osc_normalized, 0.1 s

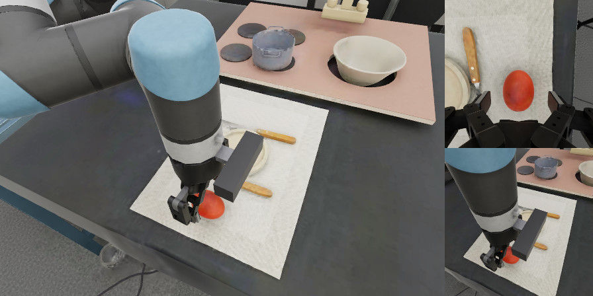R 610 -293 66, 0 -1 -100, -6 -100 1, 78. Camera 736 -456 466, -29 54 -79, 91 41 -5

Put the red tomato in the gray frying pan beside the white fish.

[-0.003, 0.001, -0.038, 0.000, 0.000, 0.000, -0.83]
